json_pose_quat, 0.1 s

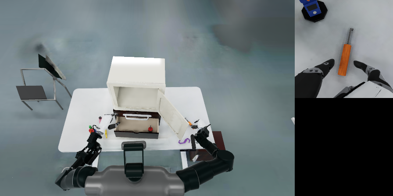R 470 -415 51, 38 35 -86, 70 -71 1, 34, tips 10 110 203, 8 171 211, -5 121 139, -23 127 137, -41 133 146. L 432 159 176, 47 -72 -50, 82 15 55, 46, tips 4 101 200, 5 174 205, 14 120 137, 31 123 129, 49 129 136. Camera -140 -47 1267, 57 0 -82, 2 -100 1
{"right": {"position": [0.470, -0.415, 0.051], "rotation": [0.096, -0.891, -0.365, -0.250], "gripper": 0.034, "thumb": [0.010, 0.110, 0.203], "index": [0.008, 0.171, 0.211], "middle": [-0.005, 0.121, 0.139], "ring": [-0.023, 0.127, 0.137], "little": [-0.041, 0.133, 0.146]}, "left": {"position": [0.432, 0.159, 0.176], "rotation": [0.492, 0.648, 0.576, -0.073], "gripper": 0.046, "thumb": [0.004, 0.101, 0.200], "index": [0.005, 0.174, 0.205], "middle": [0.014, 0.120, 0.137], "ring": [0.031, 0.123, 0.129], "little": [0.049, 0.129, 0.136]}}

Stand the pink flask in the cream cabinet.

{"right": {"position": [0.471, -0.417, 0.056], "rotation": [0.095, -0.892, -0.363, -0.253], "gripper": 0.039, "thumb": [0.010, 0.111, 0.203]}, "left": {"gripper": 0.045}}
